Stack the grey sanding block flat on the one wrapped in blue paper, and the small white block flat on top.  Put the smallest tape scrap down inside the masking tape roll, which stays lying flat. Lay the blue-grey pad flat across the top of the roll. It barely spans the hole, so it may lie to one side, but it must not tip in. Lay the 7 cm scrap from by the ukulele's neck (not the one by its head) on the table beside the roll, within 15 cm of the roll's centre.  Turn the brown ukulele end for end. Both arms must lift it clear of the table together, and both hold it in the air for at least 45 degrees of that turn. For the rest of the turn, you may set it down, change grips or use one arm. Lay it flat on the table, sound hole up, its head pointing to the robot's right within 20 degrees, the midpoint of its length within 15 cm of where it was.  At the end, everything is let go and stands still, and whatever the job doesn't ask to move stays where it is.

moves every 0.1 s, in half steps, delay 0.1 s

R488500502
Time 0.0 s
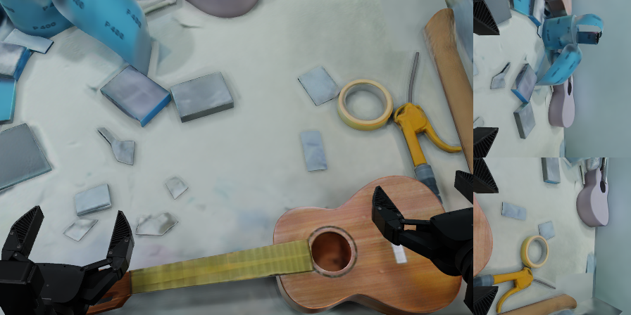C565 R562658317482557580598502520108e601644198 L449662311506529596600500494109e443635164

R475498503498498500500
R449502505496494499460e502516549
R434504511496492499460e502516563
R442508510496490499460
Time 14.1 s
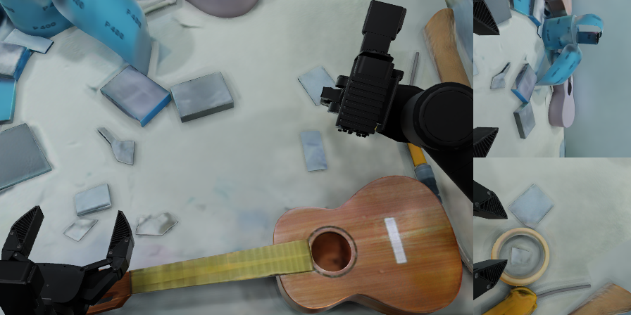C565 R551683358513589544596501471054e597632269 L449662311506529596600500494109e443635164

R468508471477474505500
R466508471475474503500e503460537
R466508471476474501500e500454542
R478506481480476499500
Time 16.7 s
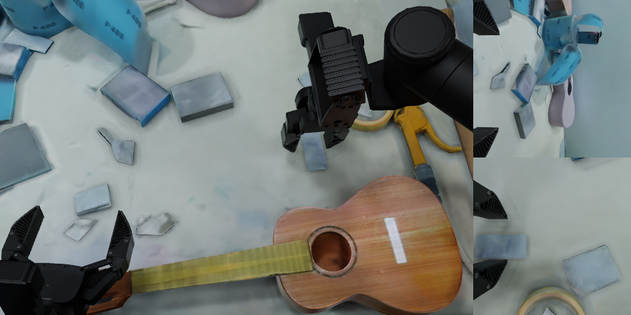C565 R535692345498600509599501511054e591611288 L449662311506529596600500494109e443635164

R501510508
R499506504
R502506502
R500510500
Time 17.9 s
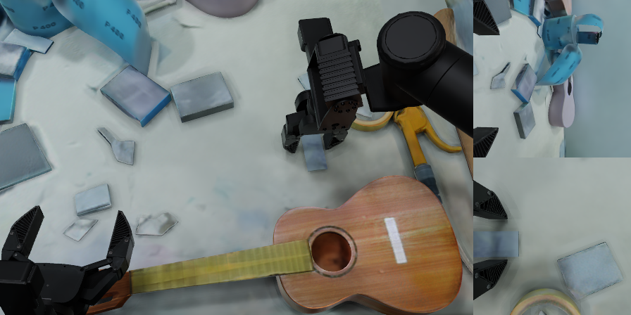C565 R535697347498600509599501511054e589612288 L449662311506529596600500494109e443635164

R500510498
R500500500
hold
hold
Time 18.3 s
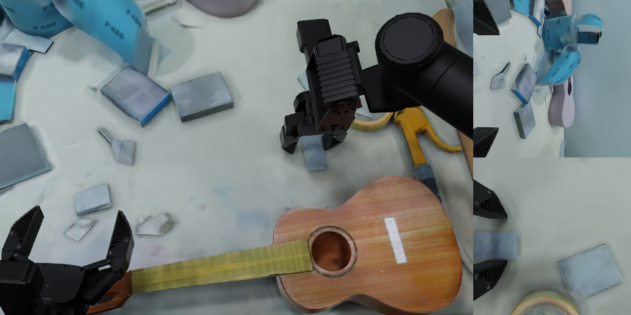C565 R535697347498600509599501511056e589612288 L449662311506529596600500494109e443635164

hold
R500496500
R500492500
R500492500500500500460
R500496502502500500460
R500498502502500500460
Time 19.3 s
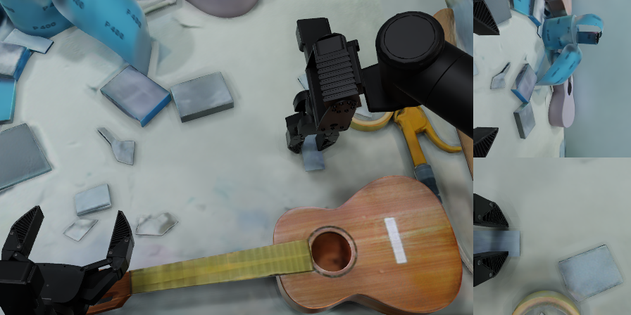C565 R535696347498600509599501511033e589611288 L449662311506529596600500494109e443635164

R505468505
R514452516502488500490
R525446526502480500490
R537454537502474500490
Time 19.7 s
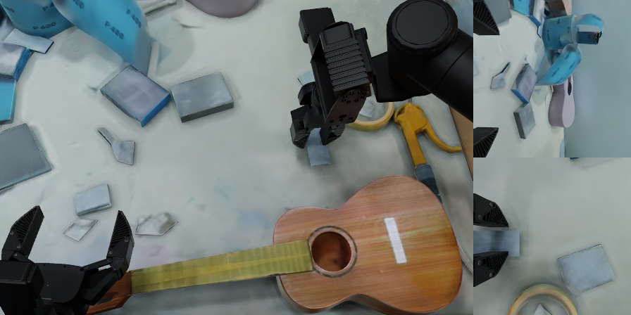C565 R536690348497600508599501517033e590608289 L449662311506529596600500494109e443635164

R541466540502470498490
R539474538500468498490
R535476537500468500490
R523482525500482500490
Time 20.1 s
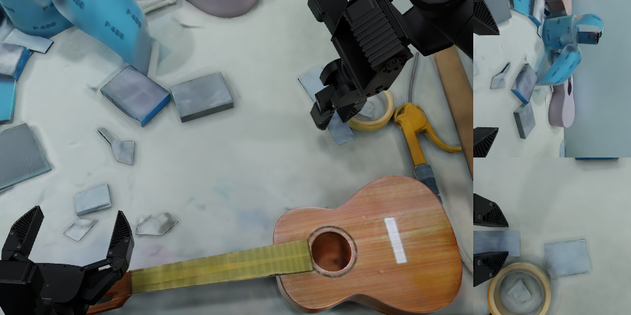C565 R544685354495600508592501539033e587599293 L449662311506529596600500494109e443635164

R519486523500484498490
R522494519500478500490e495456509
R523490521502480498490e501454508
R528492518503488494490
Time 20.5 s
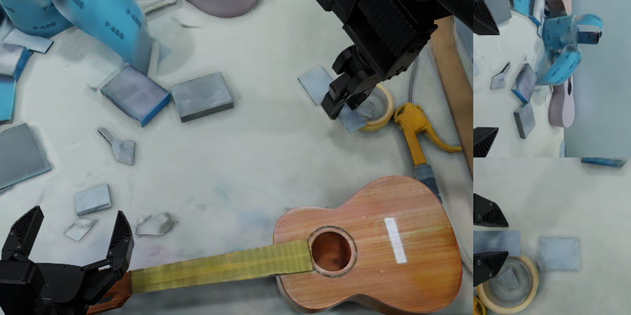C565 R548683359493600507586503551033e584592295 L449662311506529596600500494109e443635164

R520498513500490498490
R512502514500488500490
R511502512500490498490
R507502509500490498490
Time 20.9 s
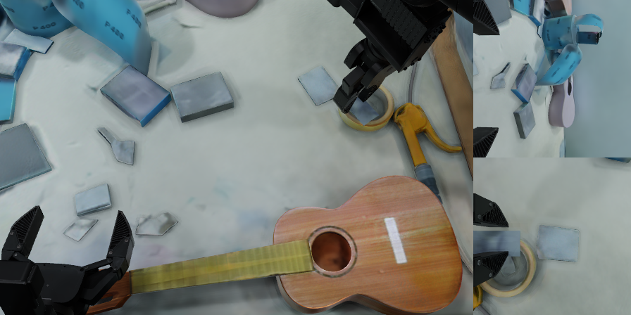C565 R552683361494600507581501558033e585588296 L449662311506529596600500494109e443635164

R507502509502490500490
R509502507502490500490e502480500
R511502508500492500490e500480502
R517498508
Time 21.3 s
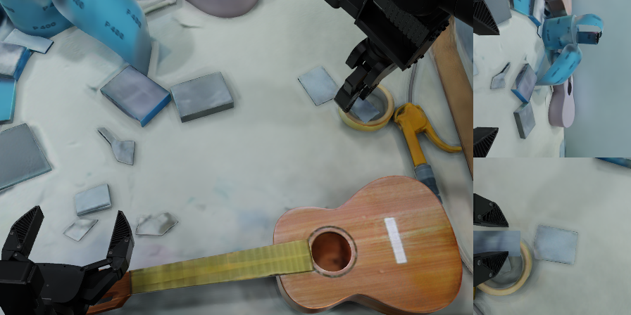C565 R553684363493600507577502563033e585586296 L449662311506529596600500494109e443635164

R503498504
hold
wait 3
R504508503
R508518503
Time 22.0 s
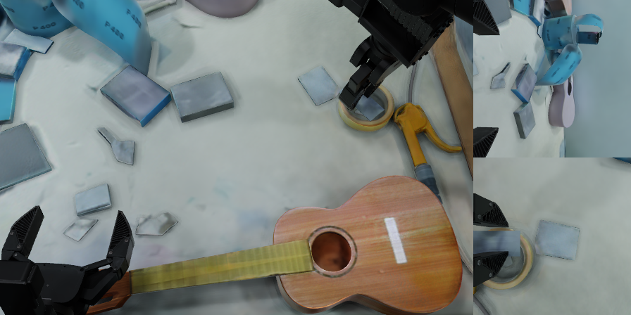C565 R554684364493600507577501564033e584586296 L449662311506529596600500494109e443635164

R510530501
R510536501
R506528499
R503520496
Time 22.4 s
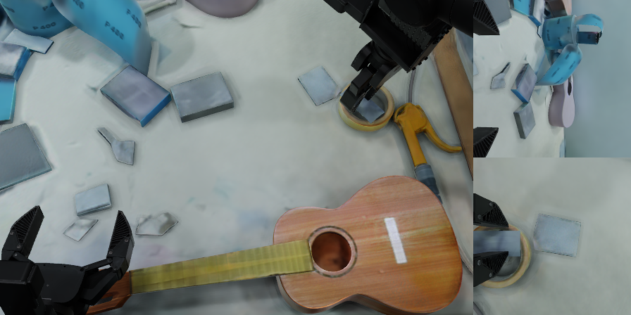C565 R556689365493600507576501564033e583588296 L449662311506529596600500494109e443635164

R500510498500500500518
R500504498500500500518
R500502498500500500516
R500502498500500500507
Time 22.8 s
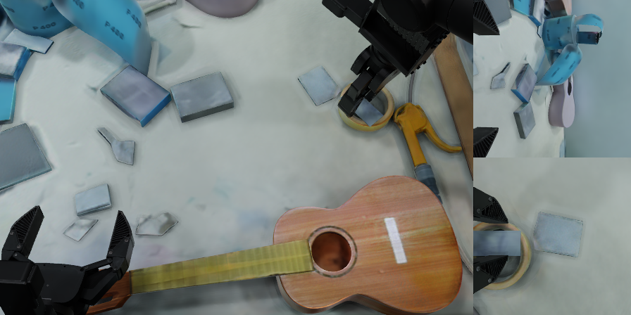C565 R556690365494600507576500564046e583589296 L449662311506529596600500494109e443635164

hold
hold
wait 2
R500492500
R500482498
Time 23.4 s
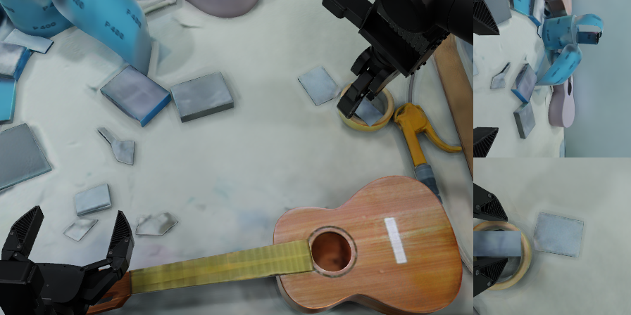C565 R556690364493600507576500564049e584588296 L449662311506529596600500494109e443635164

R485466490502496502500
R468456482502492502500
R451464473505484505510
R440478468507478507510
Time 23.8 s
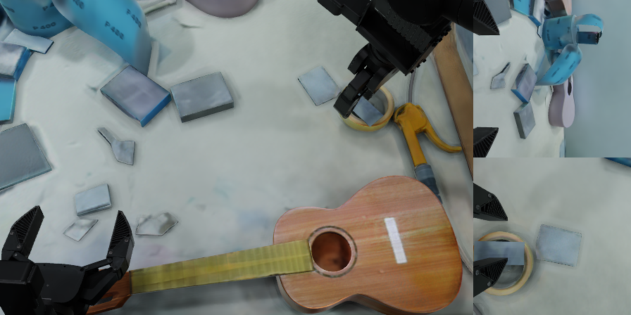C565 R552685361492599508574501568051e587586295 L449662311506529596600500494109e443635164

R446488464505480509508
R444494464507478509500
R442498464507476509500
R443502462505476509500
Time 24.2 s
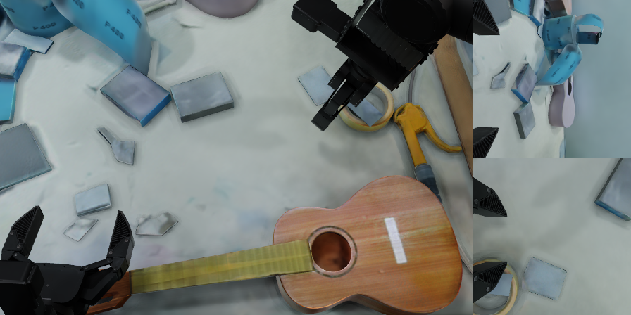C565 R540682355485598511563501578059e593585294 L449662311506529596600500494109e443635164

R443500462507476509500
R441502460507474509500
R445504462505476509500
R445504460503476508500
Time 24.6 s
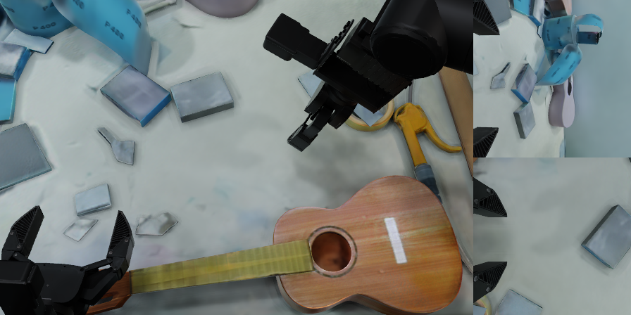C565 R528682347476596512548500588059e596586293 L449662311506529596600500494109e443635164

R445506458503474508500
R447506461503476508500
R447508461503476510500e503518496
R441508458503474510500e500522498
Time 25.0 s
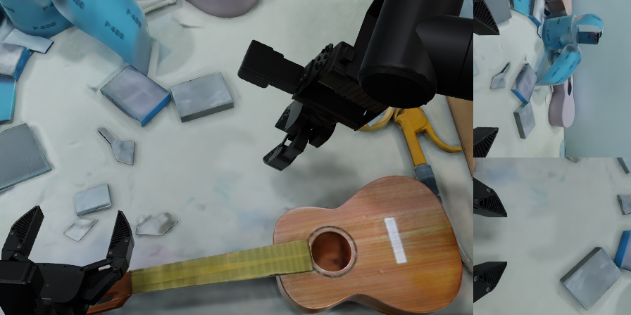C565 R517683340468594510532500595059e597587292 L449662311506529596600500494109e443635164

R443506458503476510500
R441504460503476510500
R439506457501474510500
R443510458501476510500
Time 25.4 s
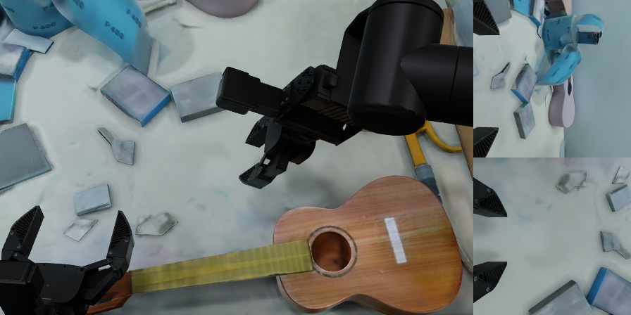C565 R505683333459591506515500599059e596590292 L449662311506529596600500494109e443635164

R445510458501476510500
R443510456499474510500
R445508458499474510500
R445510460499476510500
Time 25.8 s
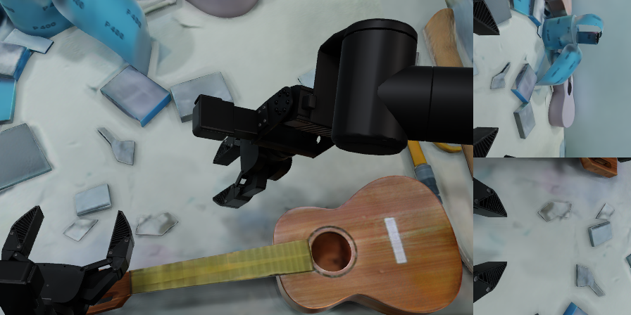C565 R493684325451587498497500600059e593592293 L449662311506529596600500494109e443635164

R443510460499476510500
R447510463499476510500e473528502
R454510468499480508500e476528501
R459508472497484506500
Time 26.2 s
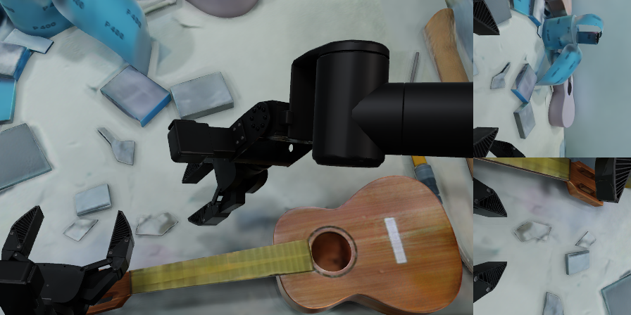C565 R482686317446584489480500598059e589596294 L449662311506529596600500494109e443635164

R465504477497486506500
R474506484499490504500
R482508487500492502500
R485504488500492502500
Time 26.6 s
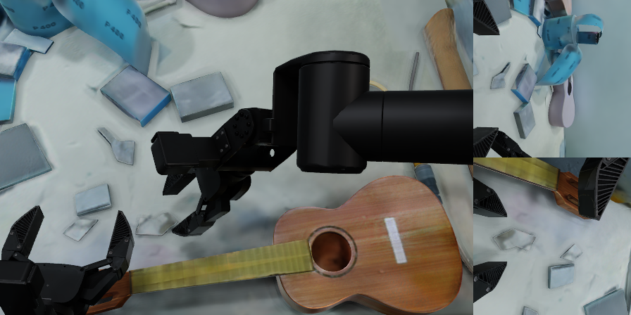C565 R476686313444581484471500596059e585598294 L449662311506529596600500494109e443635164

R489504492500494502500
R489506492498494502500
R489504492
R491504493500496502500
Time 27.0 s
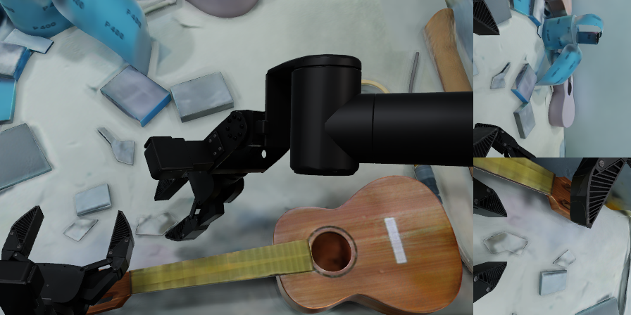C565 R473687311444580481467500595059e583599294 L449662311506529596600500494109e443635164

R491504493500494502500
R493506495
R496504497
hold
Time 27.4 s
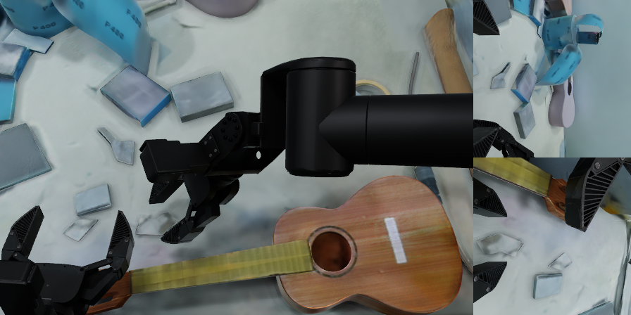C565 R471687310443579479465500594059e582600294 L449662311506529596600500494109e443635164

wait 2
R498506500500502500500
R494510499500506500500
R492512497500506500500
R490510497500506500500
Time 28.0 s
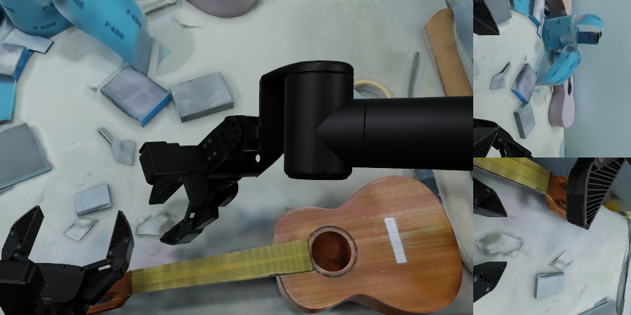C565 R471688310443580480467500594059e581601294 L449662311506529596600500494109e443635164

R490508497500506500500
R490508497500506500500
R490510497498506500500
R491510495498506500500
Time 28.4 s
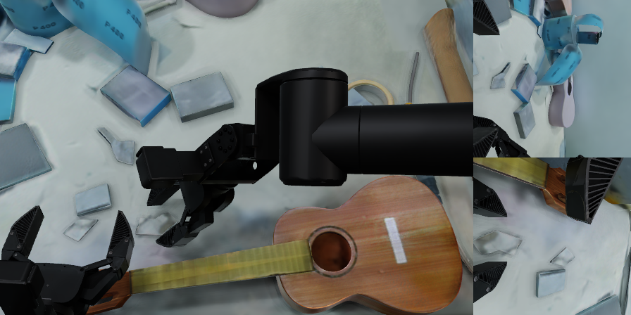C565 R469690310442580483471500596059e580603294 L449662311506529596600500494109e443635164

R490510499500506500500
R490510499500506500500
R490510499500506500500
R494506499
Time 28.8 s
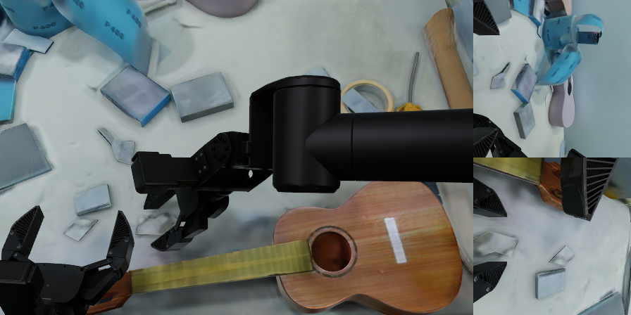C565 R467692310441580485475500597059e579604293 L449662311506529596600500494109e443635164

R498508500
R498510502
R498512502
R500510500e501516494
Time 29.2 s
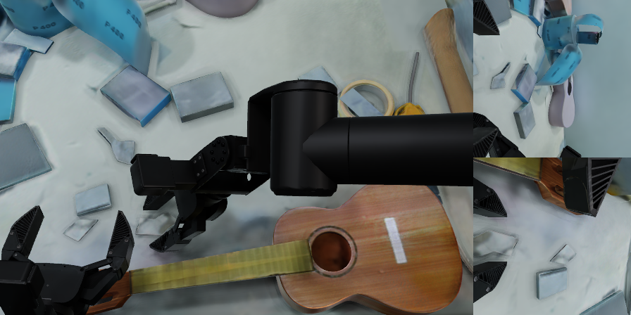C565 R467694310441580486477500597059e578605293 L449662311506529596600500494109e443635164

R500510500e501516494
R500508500
R502508500
R500508500
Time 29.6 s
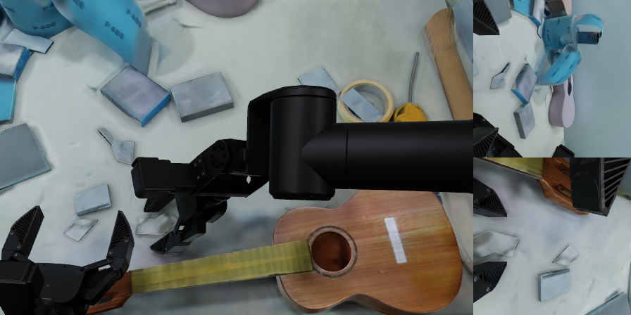C565 R467696310441580486476500597059e578608292 L449662311506529596600500494109e443635164

R500510500
R500500500
R500500500
hold
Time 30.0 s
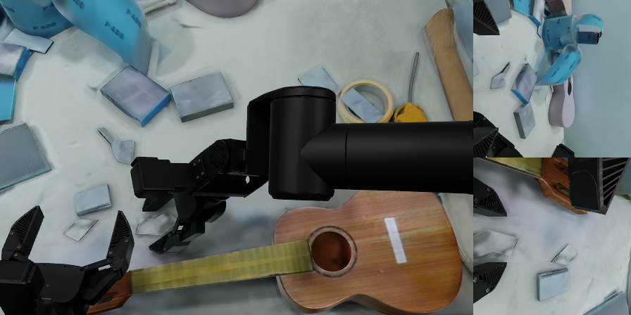C565 R466696310441579486477500597060e578608292 L449662311506529596600500494109e443635164

hold
R504496503
R506492503
R504492501500500502460
R502496500500500502460
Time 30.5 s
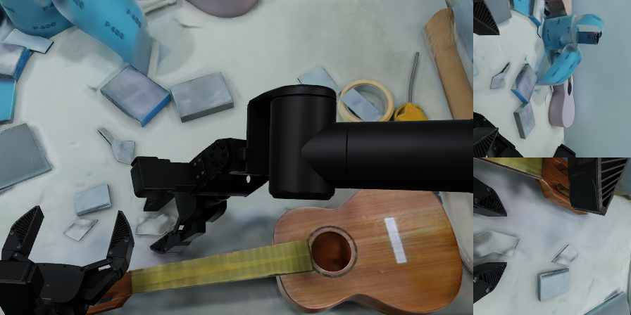C565 R467695310441580486477500597056e578608292 L449662311506529596600500494109e443635164

R500498500500500500460
R500500502500500500465
R500500500500500500464
R500500500500500500464
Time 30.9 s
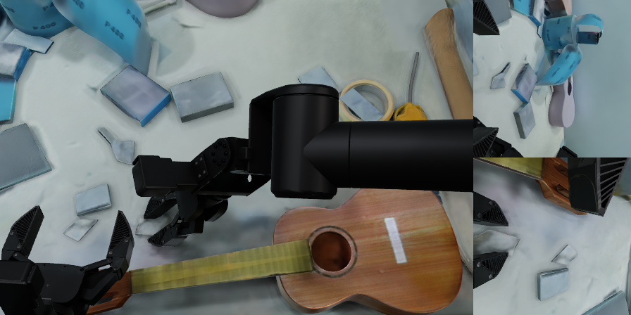C565 R467695310441579486477500597036e579607292 L449662311506529596600500494109e443635164

R507482505
R513466508500502500490
R533458523502514500490
R550462533502524500490
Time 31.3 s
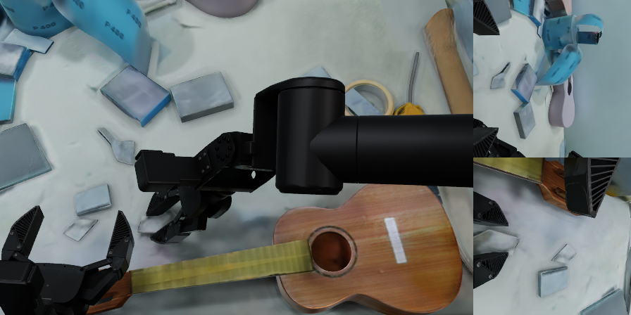C565 R469691311441579487479500598036e582606292 L449662311506529596600500494109e443635164

R541476524500518500490
R541484524500522502490
R553486529500530502490
R541494522500522500490
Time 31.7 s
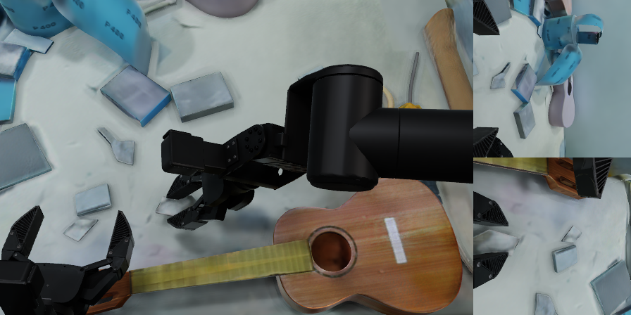C565 R478687316439579498496499600036e591604291 L449662311506529596600500494109e443635164

R537494521500522500490e535516480
R551492527498530500490e544518474
R540496519498522502490
R534496517500518502490
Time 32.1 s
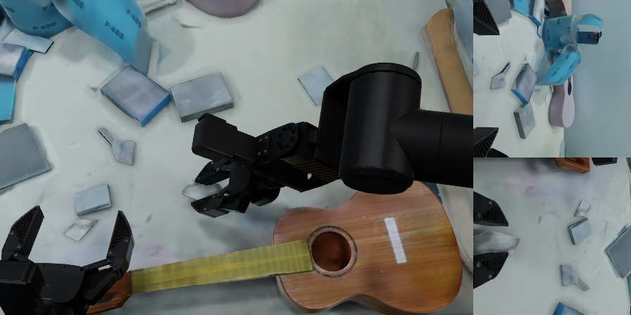C565 R488686322440580509514500599036e599606287 L449662311506529596600500494109e443635164

R538496519500522500490
R543496522500522500490
R521496511500512502490
R519500509500510500490
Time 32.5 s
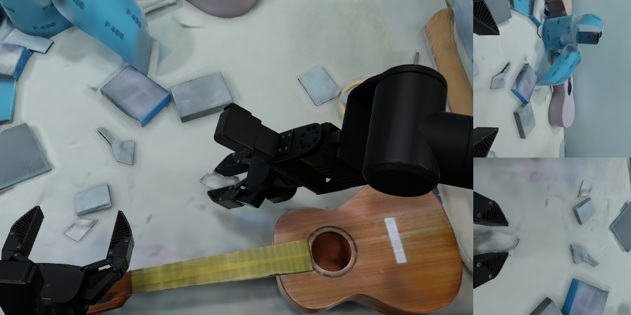C565 R495685326441579517527499596036e604607284 L449662311506529596600500494109e443635164

R519498511500512500490
R523498511498512500490
R517498508498510500490
R513498508500508500490
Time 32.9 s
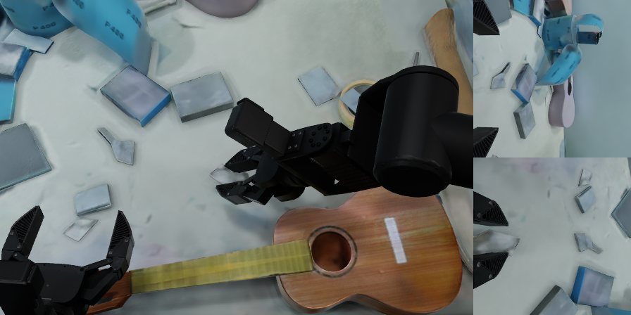C565 R498685328443579521535500594036e607607282 L449662311506529596600500494109e443635164

R511500506500506500490
R513500506500506500490
R513498506500506500490
R511498506500506500490
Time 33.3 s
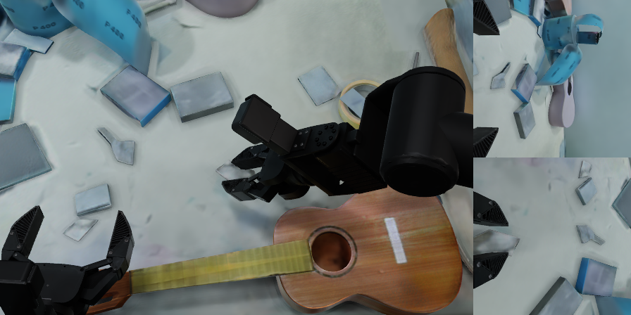C565 R501685329444579524539500592036e608608281 L449662311506529596600500494109e443635164

R506500503
hold
hold
hold
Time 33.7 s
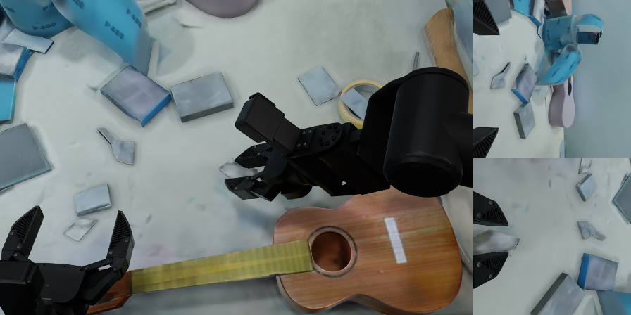C565 R502685330445579525541500591036e609608281 L449662311506529596600500494109e443635164

hold
R515500508500502500490
R528500514500506500490
R547500527500518502490 Le461490503
R558502534500528502490 Le451488503
R564504537500534500490 L504504499
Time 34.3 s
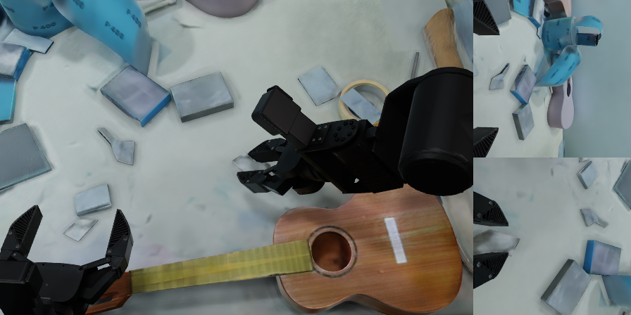C565 R509685333447579530549500587036e612607278 L449662311506529596600500494109e441634164

R560504532500536500490
R560506532500536502490
R560508532500536502490 Le463490505
R562512533500536500490e514522474 Le459488505
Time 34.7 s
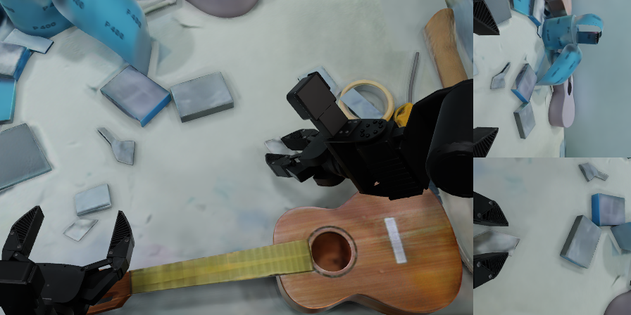C565 R521685340456579542569500572036e617609273 L449662311506529596600500494109e438633165

R562514533500536500490e509524475
R560522530498538500490
R558528530498538500490
R541534522500528502490
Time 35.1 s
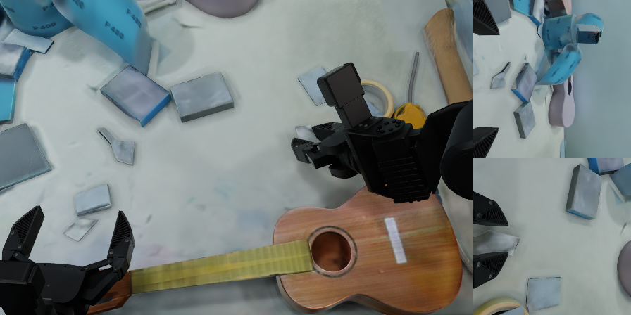C565 R534688347469579553586500551036e619613269 L449662311506529596600500494109e434633165

R524538513500520502490
R510528503498512500490 L507498511498498500500e482508516
R500518500 L515496522496498499500e484520530
R498508502500500500518 L532494545490496501500
